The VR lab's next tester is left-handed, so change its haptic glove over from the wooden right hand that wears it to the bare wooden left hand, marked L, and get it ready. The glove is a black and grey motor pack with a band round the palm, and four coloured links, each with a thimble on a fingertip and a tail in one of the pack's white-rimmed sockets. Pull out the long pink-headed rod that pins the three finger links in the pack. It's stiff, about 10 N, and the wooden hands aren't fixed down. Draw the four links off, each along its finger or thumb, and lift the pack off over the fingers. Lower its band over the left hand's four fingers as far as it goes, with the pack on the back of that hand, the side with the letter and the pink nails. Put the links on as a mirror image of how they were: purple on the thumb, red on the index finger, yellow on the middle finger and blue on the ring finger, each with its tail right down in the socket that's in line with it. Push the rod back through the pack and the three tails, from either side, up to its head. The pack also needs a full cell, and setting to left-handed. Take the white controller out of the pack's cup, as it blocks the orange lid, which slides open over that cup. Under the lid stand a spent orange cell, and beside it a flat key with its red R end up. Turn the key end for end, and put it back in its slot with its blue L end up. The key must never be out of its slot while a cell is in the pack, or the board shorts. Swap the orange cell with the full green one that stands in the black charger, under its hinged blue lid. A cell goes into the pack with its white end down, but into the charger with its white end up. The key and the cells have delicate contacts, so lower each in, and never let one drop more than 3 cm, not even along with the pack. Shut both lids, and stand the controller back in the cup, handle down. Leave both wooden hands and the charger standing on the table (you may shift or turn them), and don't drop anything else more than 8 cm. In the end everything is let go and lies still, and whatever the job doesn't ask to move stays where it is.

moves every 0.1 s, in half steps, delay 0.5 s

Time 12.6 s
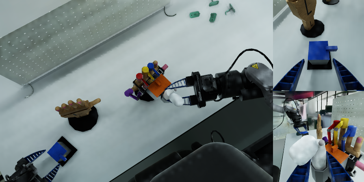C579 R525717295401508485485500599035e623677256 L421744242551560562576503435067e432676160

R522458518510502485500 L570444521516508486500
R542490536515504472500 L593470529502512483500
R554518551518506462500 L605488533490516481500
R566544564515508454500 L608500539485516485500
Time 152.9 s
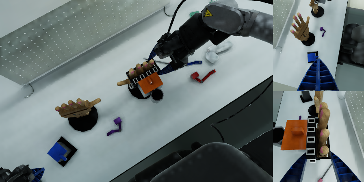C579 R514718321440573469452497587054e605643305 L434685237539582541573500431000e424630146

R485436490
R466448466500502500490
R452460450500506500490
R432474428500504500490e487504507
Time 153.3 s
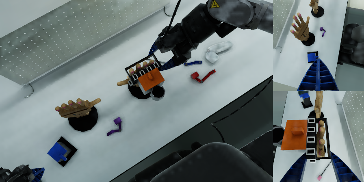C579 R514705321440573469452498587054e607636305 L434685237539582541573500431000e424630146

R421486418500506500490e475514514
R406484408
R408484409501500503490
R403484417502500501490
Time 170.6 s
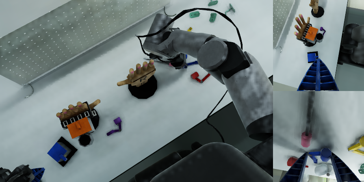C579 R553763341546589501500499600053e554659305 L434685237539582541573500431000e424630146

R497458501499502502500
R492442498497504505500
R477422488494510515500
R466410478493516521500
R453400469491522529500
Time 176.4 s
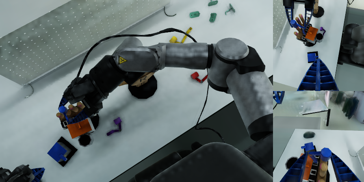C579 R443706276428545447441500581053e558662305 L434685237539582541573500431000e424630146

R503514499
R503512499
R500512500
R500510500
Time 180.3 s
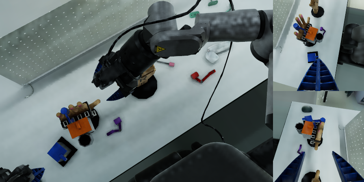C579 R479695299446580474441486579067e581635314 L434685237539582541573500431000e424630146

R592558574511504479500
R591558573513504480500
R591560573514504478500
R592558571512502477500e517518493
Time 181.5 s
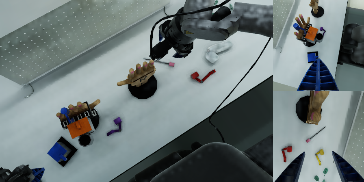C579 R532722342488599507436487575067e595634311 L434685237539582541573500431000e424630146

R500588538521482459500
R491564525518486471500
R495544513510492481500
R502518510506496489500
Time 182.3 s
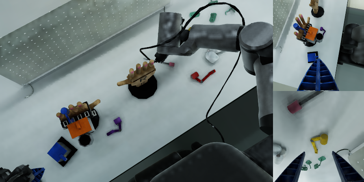C579 R544752362527590535422499563067e573651311 L434685237539582541573500431000e424630146

R501508503
R503516504
R504530500500502500500
R506540501
R504540497
R505536498
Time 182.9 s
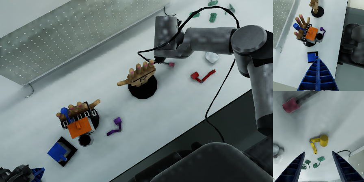C579 R544753363528589536421499562067e570654310 L434685237539582541573500431000e424630146

R504524497
R504516497
R503508499
R503504499
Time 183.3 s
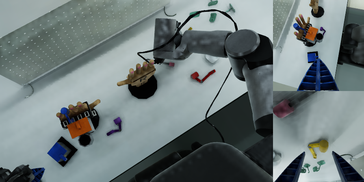C579 R544759363528589536422499563067e568657309 L434685237539582541573500431000e424630146

hold
hold
hold
hold
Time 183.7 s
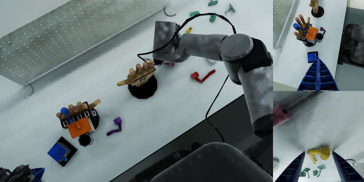C579 R544762363528589536422499563067e566659307 L434685237539582541573500431000e424630146

hold
R501502498500500500495
R501502498500500500495
R500502500500500500492
R500500500500500500492
R500500500500500500492
R500500500500500500492
R500500500500500500492
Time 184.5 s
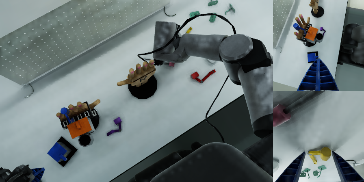C579 R545762363528589536422499563064e566660307 L434685237539582541573500431000e424630146

R500500500500500500492
R500500500500500500495
R500500500500500500495
R500500500500500500506
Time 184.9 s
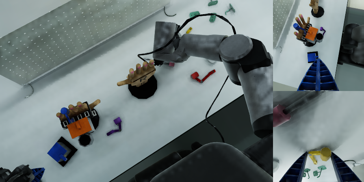C579 R544762363528589536422499563054e566660307 L434685237539582541573500431000e424630146

hold
hold
hold
R500490500
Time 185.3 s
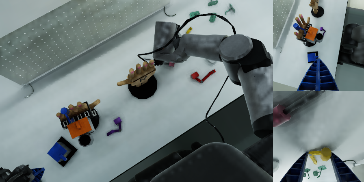C579 R544762363528589536422499563053e566660307 L434685237539582541573500431000e424630146

R500480500
R501456498495502504500
R499440493493504510500
R500420479482506522500
R495414461472506532500
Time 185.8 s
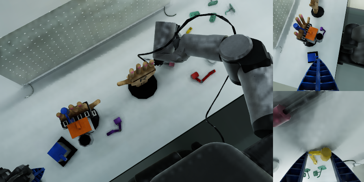C579 R544762363528589536422500562053e567658308 L434685237539582541573500431000e424630146

R499402454463510544500
R498402440457512552500
R499410438460514547500
R491420432462512541500
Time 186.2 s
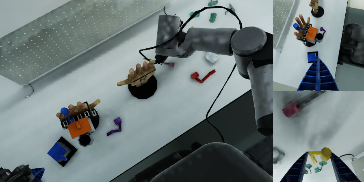C579 R544753358522594527423499564053e576651310 L434685237539582541573500431000e424630146

R473434418469508529500
R467444413475506518500
R450452397477502513500
R449456399482502509500
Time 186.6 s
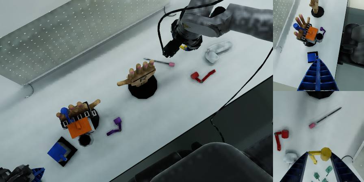C579 R543734345489599496430495571053e595639310 L434685237539582541573500431000e424630146

R444458396482502509500
R443456398482502509500
R443456398482500509500
R441456397484500509500e495514502
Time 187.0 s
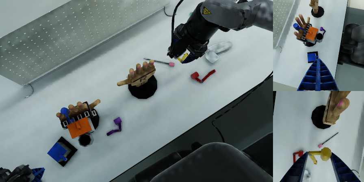C579 R535722327473593477434499575053e603634307 L434685237539582541573500431000e424630146

R431458407485500512500e486524506
R425460415484500514500
R406464439484502517500
R392464457490502519500
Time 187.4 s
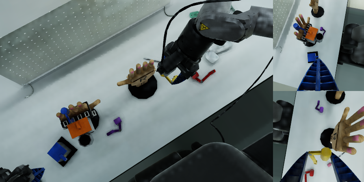C579 R523713305467588465436506577053e604633307 L434685237539582541573500431000e424630146

R382466472491504522500
R378468479490504524500
R375468484490506524500e431552507
R375468484492506523500e427552502
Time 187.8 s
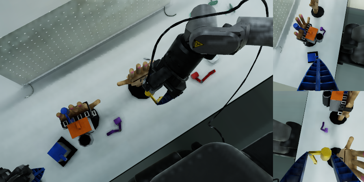C579 R508706289458580456437509577053e599637309 L434685237539582541573500431000e424630146

R377466480490506524500
R377468480490504524500
R389476484492504520500
R404484485492504519500
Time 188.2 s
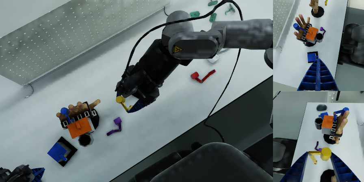C579 R483700284445569453438505579053e586645311 L434685237539582541573500431000e424630146

R435500491495502513500
R460514495496502507500
R482518500
R496518500
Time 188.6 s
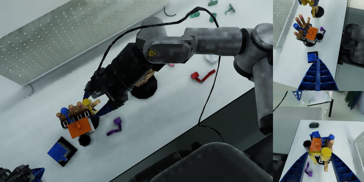C579 R459694280433555451441500581053e573654310 L434685237539582541573500431000e424630146

R500508500
hold
hold
hold
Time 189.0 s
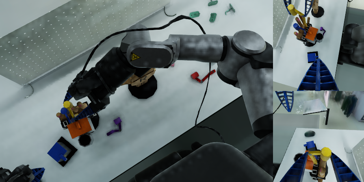C579 R449695279429549450442499581053e565658308 L434685237539582541573500431000e424630146

R500502500
R500506500
R499508502
R499506502
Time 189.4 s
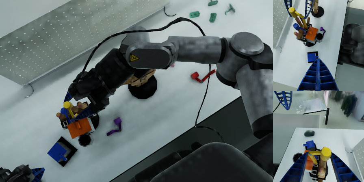C579 R449697279429549450442499582053e565659307 L434685237539582541573500431000e424630146

R500506500502498501500
R500508500
R500508500
R500508500
R500508500
R502508501
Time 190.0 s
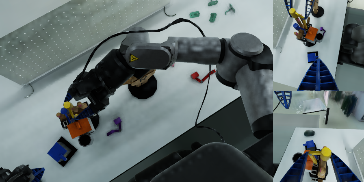C579 R449698279429549450442498581053e564660307 L434685237539582541573500431000e424630146

R502508501
R500508500
R500506500
R499506502
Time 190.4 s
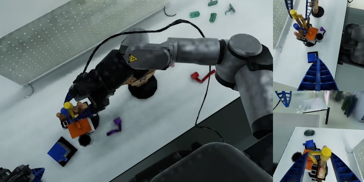C579 R449699279429549450441498581053e564660307 L434685237539582541573500431000e424630146

R499506502
R500508500
R500506500
R500506500
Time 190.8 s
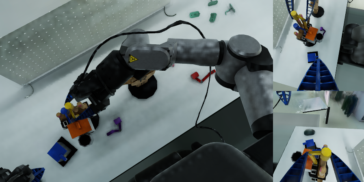C579 R449700279429549450441498581053e564661306 L434685237539582541573500431000e424630146

R500506500
R502508501
R501510503
R502512501
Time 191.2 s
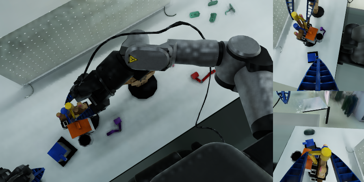C579 R449702279429550450441498581053e564661306 L434685237539582541573500431000e424630146

R502514501
R502512501
R502512501
R502512501
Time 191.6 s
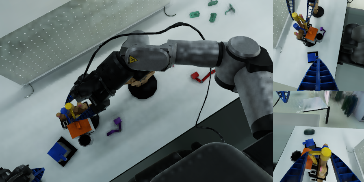C579 R449702279429549450441498581053e564662306 L434685237539582541573500431000e424630146

R502510501
R502510501
R502510501
R502510501
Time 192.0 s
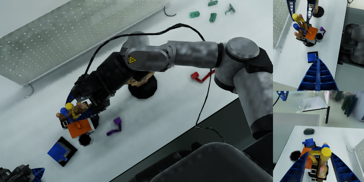C579 R449704279429549450441498581053e564663305 L434685237539582541573500431000e424630146

R502510501
R502508501
R502506501
hold
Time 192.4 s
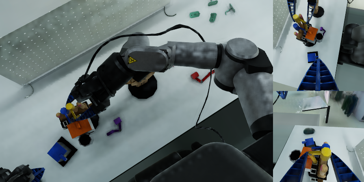C579 R449705279429549450441498581053e564663305 L434685237539582541573500431000e424630146

hold
hold
R500500500499500502515
R500500500499500502515
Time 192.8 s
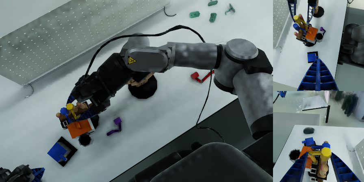C579 R449706279429549450441498581053e564664305 L434685237539582541573500431000e424630146

R500498500500500500510
hold
hold
hold
hold
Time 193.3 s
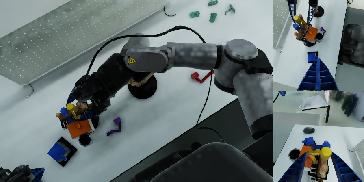C579 R449707279429549450441498581066e564664305 L434685237539582541573500431000e424630146

R502496501
R504494505
R512480511
R517464516
R533454519501502498500
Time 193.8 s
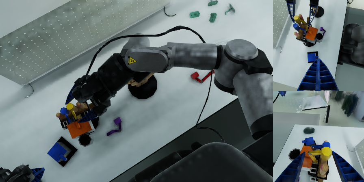C579 R449706279429549450441497581067e564664305 L434685237539582541573500431000e424630146

R545452522502502496500
R569472523509504491500
R586492521512506486500
R606518517516506482500
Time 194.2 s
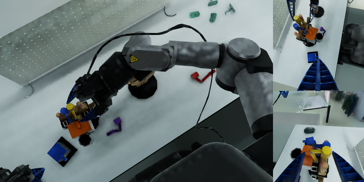C579 R451703280429549450441498581067e567662306 L434685237539582541573500431000e424630146

R618534517519506476500
R620544520523508469500
R618546524527508462500e556456498
R614546528532506456500e527460501
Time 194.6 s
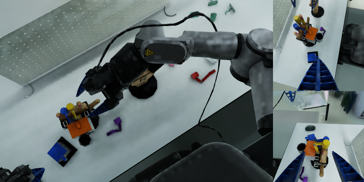C579 R464697285431556454444498583067e578654309 L434685237539582541573500431000e424630146

R608546535537506452500
R607546538540506449500
R607546538540506446500
R606548535540504446500
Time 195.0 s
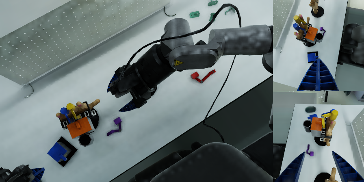C579 R489706290444577470448496585067e591645310 L434685237539582541573500431000e424630146

R602548533537504447500
R600554533530502452500
R599558536525502457500e447472511
R599564543517500464500e472482506
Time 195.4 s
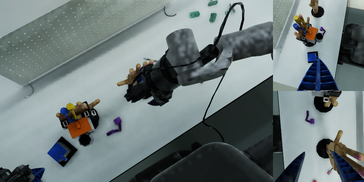C579 R512717299477597498452491587067e590639312 L434685237539582541573500431000e424630146

R594566549509498471500
R594574545502500474500
R597578544499500477500
R588572539499502481500e506514497
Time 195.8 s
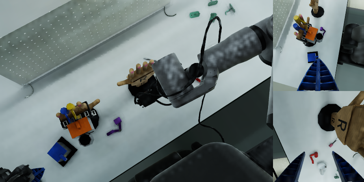C579 R533728306512597520451488586067e581639313 L434685237539582541573500431000e424630146

R581564536500502482500e499514497
R557542530501500485500
R537530515498500490500
R515516506
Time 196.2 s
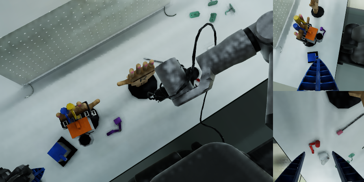C579 R551742316529593525447494584067e580640313 L434685237539582541573500431000e424630146

R506506501
hold
hold
hold
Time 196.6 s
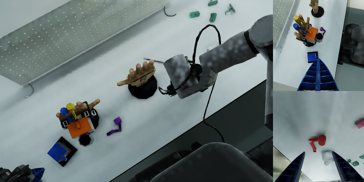C579 R564751322538589525447499585067e581643313 L434685237539582541573500431000e424630146

hold
R501510498
R501518498
R504530497
R505538498
R505538498
R504534497
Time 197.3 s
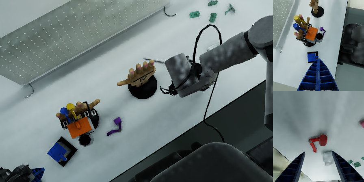C579 R564753322538589524447499585067e581645312 L434685237539582541573500431000e424630146

R501524498
R501514498
R500506500
Re506508497
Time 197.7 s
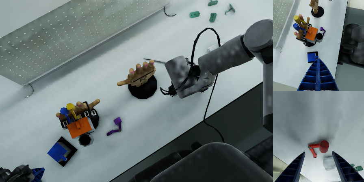C579 R565759322538589524447500585067e579648312 L434685237539582541573500431000e424630146

hold
hold
hold
hold
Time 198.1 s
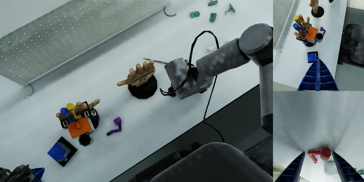C579 R565762322538589524447500585067e579651311 L434685237539582541573500431000e424630146

R502500501500502500495
R500500500500502500495
R500500500500500500492
R501500498500500500492
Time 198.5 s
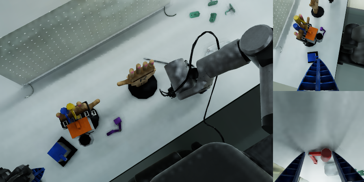C579 R565763322538589524447500585067e579651311 L434685237539582541573500431000e424630146

R501500498500500500492
R501500498500500500492
R501500498500500500492
R501500498500500500492
R501500498500500500495
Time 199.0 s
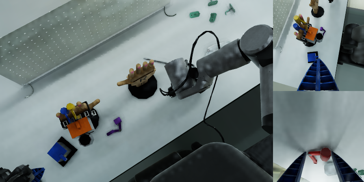C579 R565763322538589524447500585058e579651311 L434685237539582541573500431000e424630146

R500500500500500500495
R500500500500500500506
hold
hold
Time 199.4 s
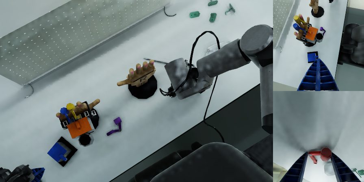C579 R565763322538589524447499585053e579651311 L434685237539582541573500431000e424630146

hold
R500490500
R500480500
R490460497498500504500
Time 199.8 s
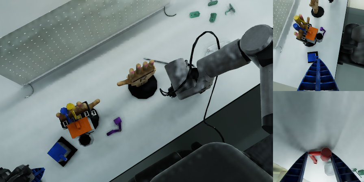C579 R565763322538589524447499585053e580651311 L434685237539582541573500431000e424630146

R479446493496500507500
R452436484492500516500
R432434475485500524500
R408434465481500533500
R395436458478500538500
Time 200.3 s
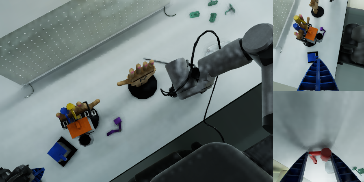C579 R565759321538589523448500585053e581648311 L434685237539582541573500431000e424630146

R390436456477500540500
R392436457477500540500
R392434457477500540500
R394434457477500540500
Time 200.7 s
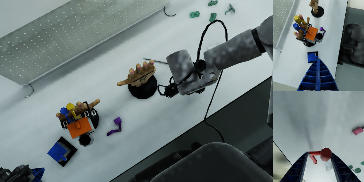C579 R554746315525596513448502586053e586639312 L434685237539582541573500431000e424630146

R394432457477498540500
R395432454477498540500
R396434457478500538500
R398436458476500537500e501526498
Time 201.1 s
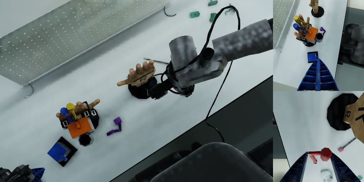C579 R532734304497600494448503585053e590632312 L434685237539582541573500431000e424630146

R392440465478498538500e490538502
R386444467479498536500
R382446474480498534500
R379446477481496533500
